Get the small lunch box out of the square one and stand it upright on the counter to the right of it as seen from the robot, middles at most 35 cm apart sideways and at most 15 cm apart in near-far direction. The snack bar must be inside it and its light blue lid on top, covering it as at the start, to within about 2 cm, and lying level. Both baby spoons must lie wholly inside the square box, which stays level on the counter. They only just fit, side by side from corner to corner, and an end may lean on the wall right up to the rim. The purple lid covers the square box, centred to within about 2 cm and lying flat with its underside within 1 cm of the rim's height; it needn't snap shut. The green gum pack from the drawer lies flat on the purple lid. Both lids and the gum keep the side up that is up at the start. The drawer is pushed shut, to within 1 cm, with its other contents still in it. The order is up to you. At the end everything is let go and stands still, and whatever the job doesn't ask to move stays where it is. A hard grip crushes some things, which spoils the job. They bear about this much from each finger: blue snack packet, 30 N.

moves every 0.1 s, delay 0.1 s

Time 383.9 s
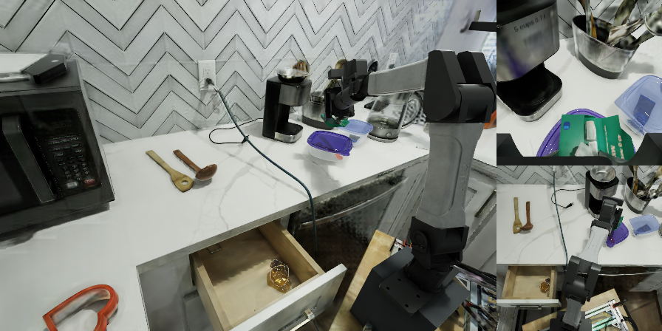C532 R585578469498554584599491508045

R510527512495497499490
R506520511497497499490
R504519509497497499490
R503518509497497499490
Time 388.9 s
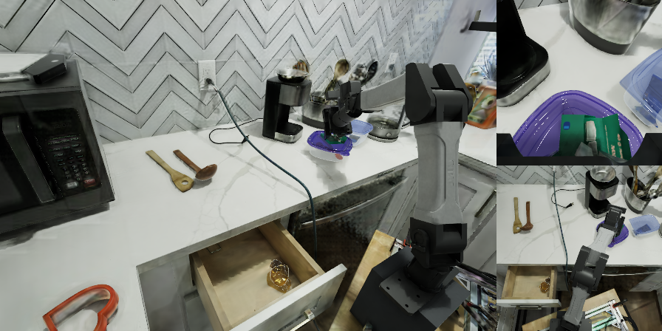C532 R589598472497564577599490512045

R500503499
R500502498
R500502498
R500503498
R500502498
R500502498
R500502498
R500502498
R500502498
R500502499
R500502499
R500502499
R500502499
R500502499
R500502499
R500502499499500500514
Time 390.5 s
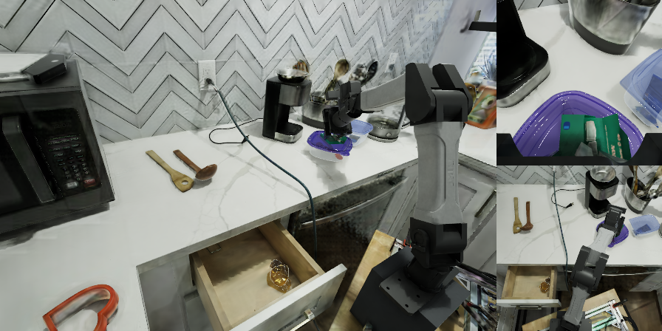C532 R589598472497564577599491512045

R500502499499500500509
R500502499499500500507
R500498499500500500495
R501496500
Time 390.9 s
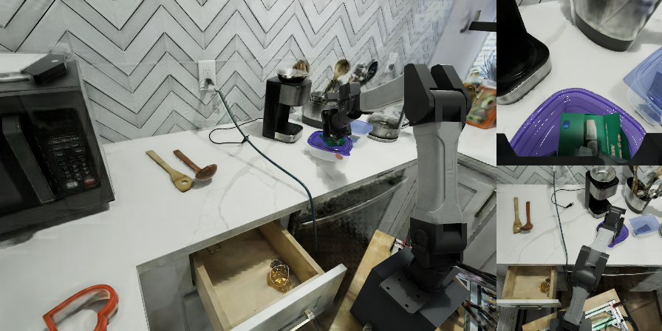C532 R588600471496565576599491512052

R501496500
R501496500
R501496500
R501483500503501500500
R501471501506501500500
R501459501508501500500
R501446501511501501500
R500426500515501501500
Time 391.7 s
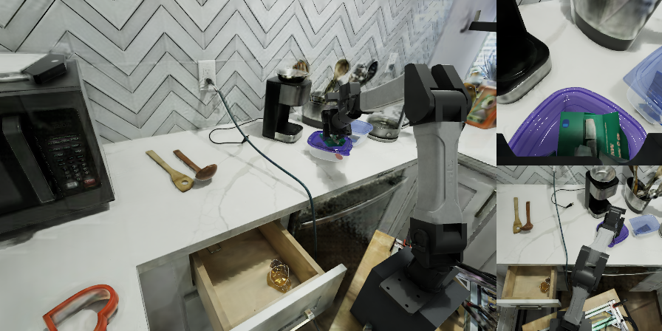C532 R588599471496565576599491512052

R499410500520500501500
R485417495518498502500
R471431489515496502500
R453457481509493501500
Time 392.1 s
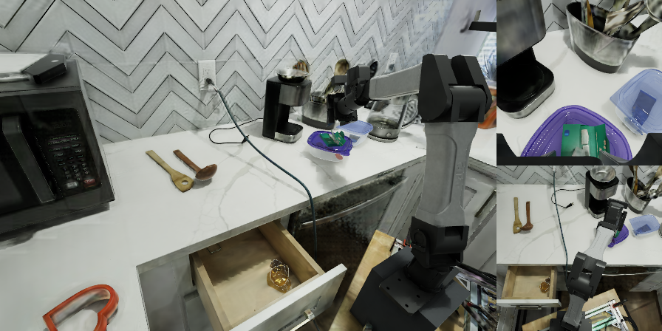C532 R587579470494554584599491512052

R438478474504491500500
R434487469502490500495
R439486467502491500495
R446481465503493501494
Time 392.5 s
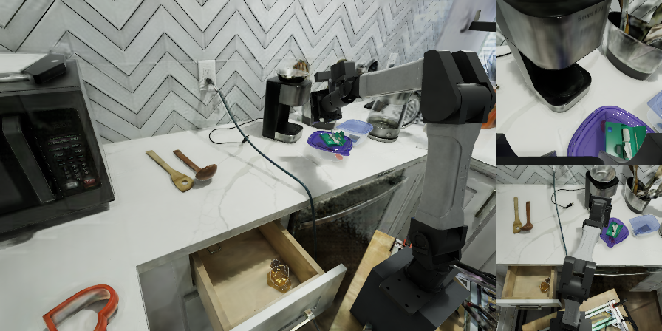C532 R567580461484556581596491525047

R450476465504493501500
R452475463505493501500
R452477461505493501500
R455480458504493501495
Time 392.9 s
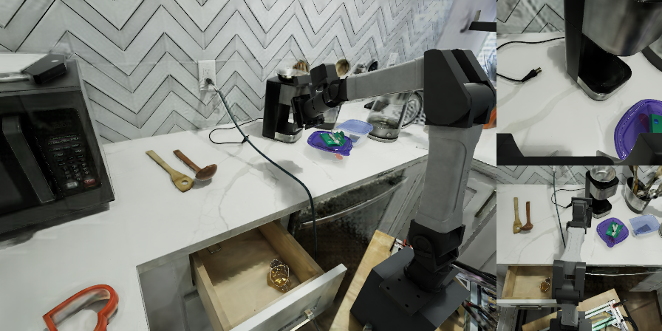C532 R547581447474559576592491538044

R457481457504493501495
R461482456504493501495
R463481456504493501500
R465482453504492501500
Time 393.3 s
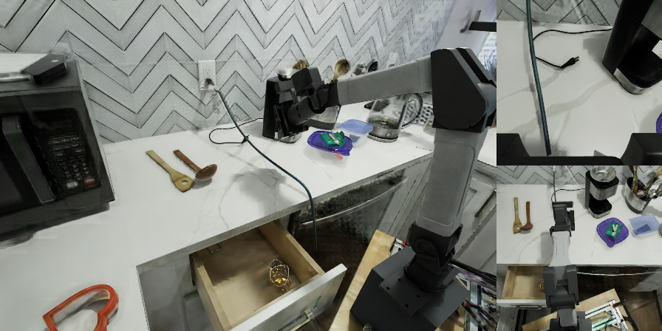C532 R534583433467562572587490548037

R465482451504492502500
R467484446503491502495
R468485444503491502495
R472485443503491502494
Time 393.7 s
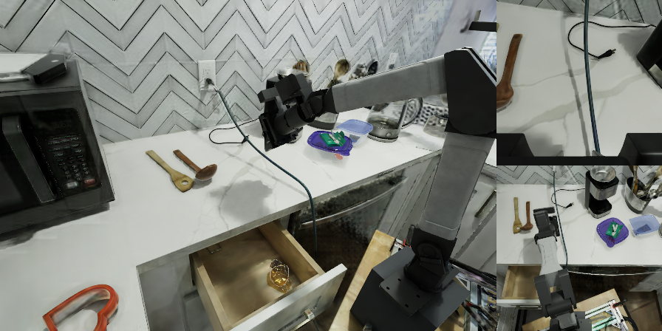C532 R520585413459564564578489561027

R476486442504491501500
R480486442504491501500
R483487443504491502500
R487487444504491502495
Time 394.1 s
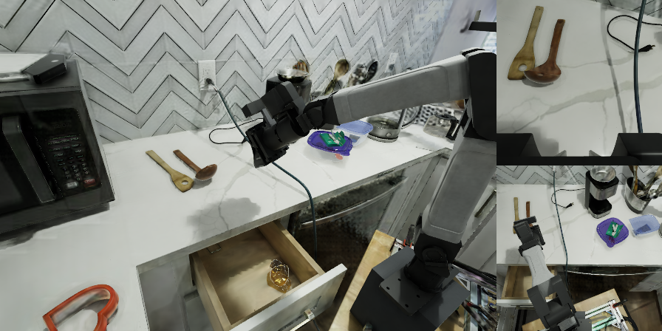C532 R513587394453566558569487571027

R490488444503491502495
R493489445503491502494
R495489445503491503500
R499491444504491503495
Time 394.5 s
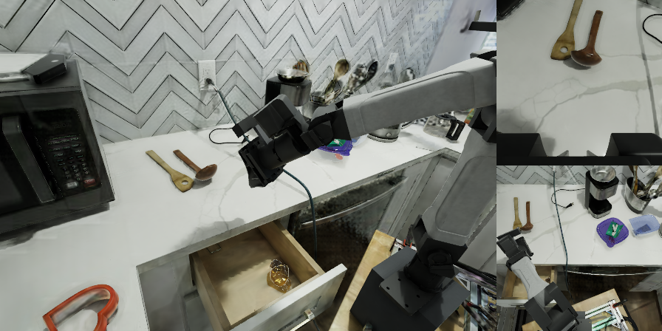C532 R509589374447568550557485581019

R502491442504490503500
R506492440504489503494
R508492440504488503500
R512493442504488503495
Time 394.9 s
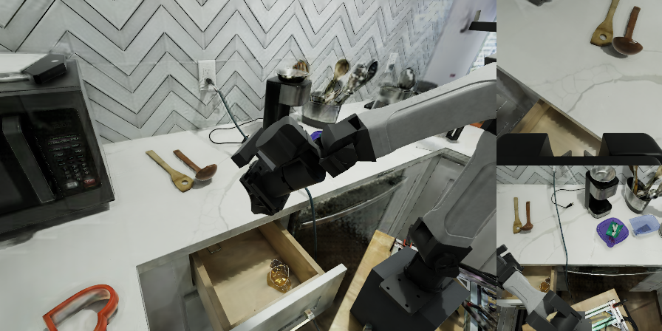C532 R511592349441570541540481590009

R515494444503488503500
R519496448503488503500
R521497451503488503500
R520503457504490503500
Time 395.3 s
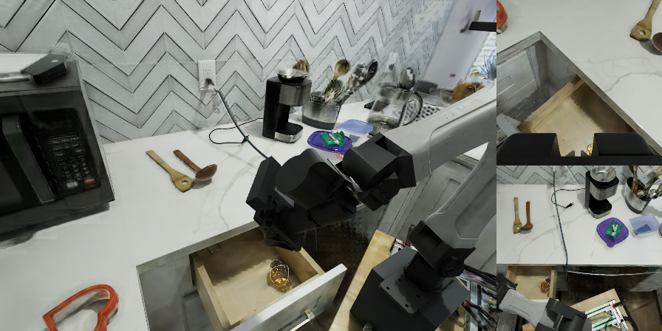C532 R518596329437571531522478595007

R518509462503491503500
R516522467503493503493
R512530469502495504493
R505541474501498506500
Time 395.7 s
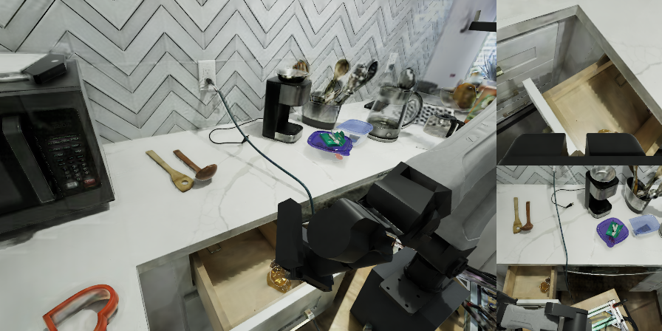C532 R529605318439574527507472596000

R499550477500500507500
R493549483498502509500
R486541484496503512500
R476529485494503515500
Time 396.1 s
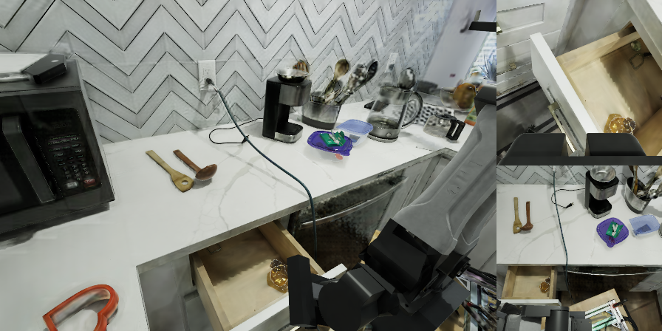C532 R536627315444578530502466594000

R470522484493503517500
R471517486493502516500
R473514487494501515500
R476509489494501514500
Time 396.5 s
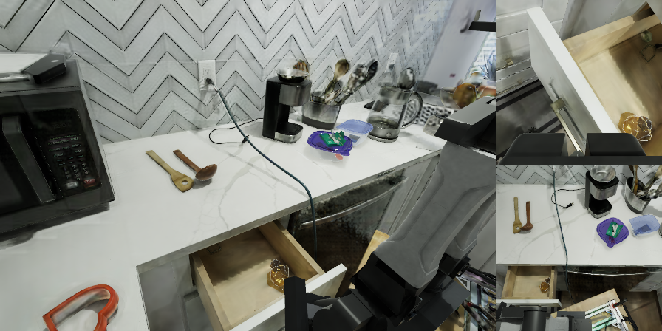C532 R535637315443576530505467594000

R477506490495501513500
R479501491495501512500
R480498492496501511500
R482494492496501511500
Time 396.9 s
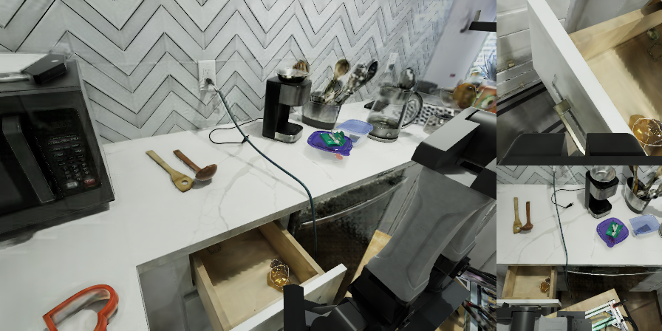C532 R534642314440575528506469595000

R483493492497501510500
R484492493497501509500
R484492494498501508500
R485492495498501508500
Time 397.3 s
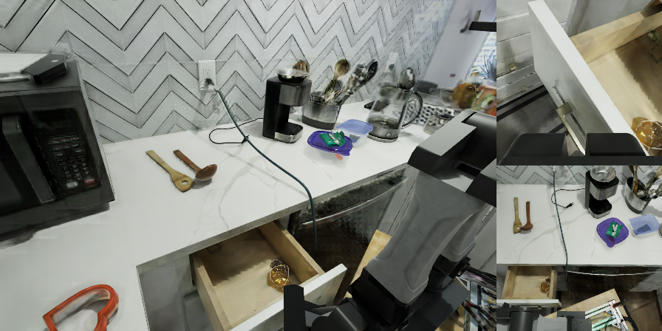C532 R533643314439574527506470595000

R486492495498501507500
R487493495498501506500
R491495496499501505500
R493496497499500503500
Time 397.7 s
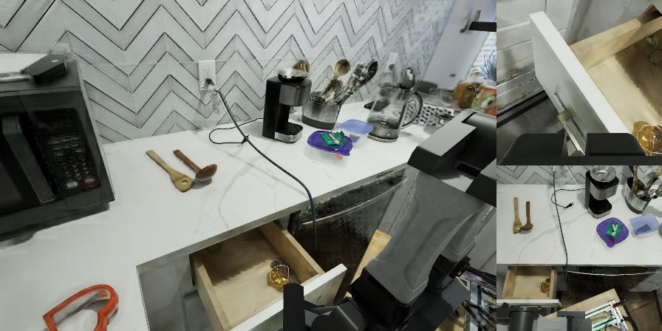C532 R531641313435571527509471595000

R495497498
R497499498
R498499498
R498499498
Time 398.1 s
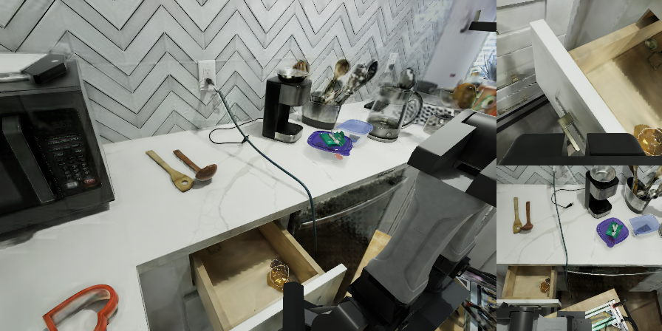C532 R530641313434570527509472596000

R498499499
R499499499
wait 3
R498500503
R496500507
R491500515500500500500
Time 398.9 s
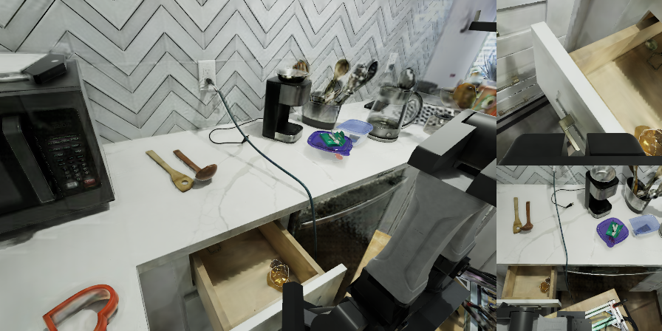C532 R529641313434570527510472595000

R487500521501500501500
R483500526502500502500
R482501527503500502500
R478501535506503504500
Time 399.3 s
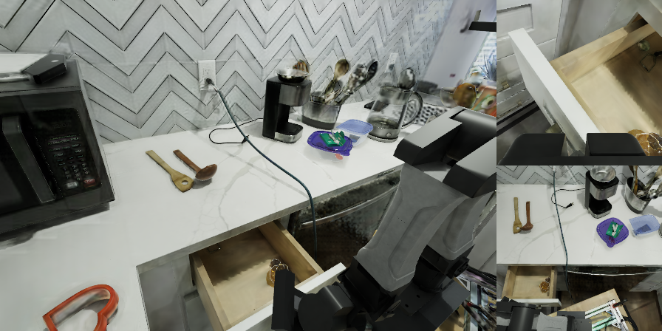C532 R525641320434569529513472595000

R476500541509505506500
R478500538510505506500
R477498538511506507500
R475496539512507508500
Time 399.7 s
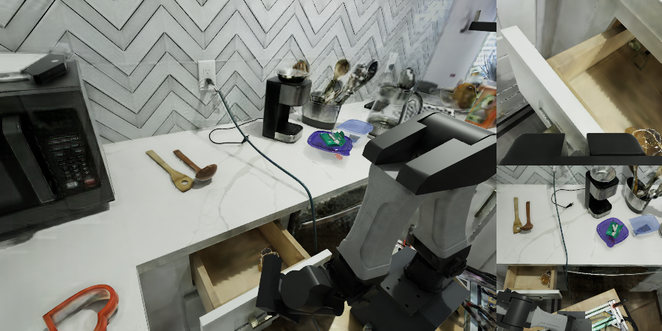C532 R519642331434565538520466592000

R476495536511507508500
R475494540512508509500
R475493544512509510500
R477493540511508509500
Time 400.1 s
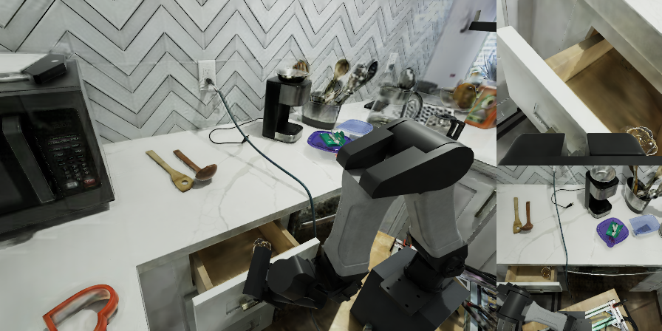C532 R514643340434558547527461588000

R477492542512509509500
R477492542512509509500
R479493538511508508500
R482493535509507507500
